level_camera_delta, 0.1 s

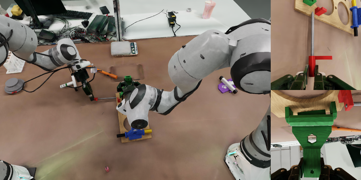R -44 732 643, -16 32 93, -99 -8 -14, 34. L -256 825 590, 38 71 -60, 13 -68 -72, 15. Camera 857, 0 79 62, 100 0 0

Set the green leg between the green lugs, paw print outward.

R501500500501500500466 L500500500500500500485
